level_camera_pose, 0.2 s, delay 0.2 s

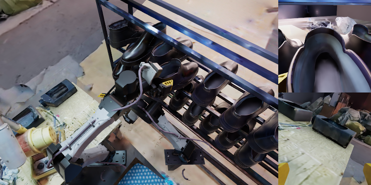R -266 881 460, -98 -3 19, 19 -34 92, 94. L 96 518 405, 84 4 54, 54 -1 -84, 78. Camera 934, -1 85 53, 100 1 0
R433720365402497519519466592094 L524629351584504554554499416078

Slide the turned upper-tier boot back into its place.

R431718367402493518519467592094 L535625357583500556556501417037
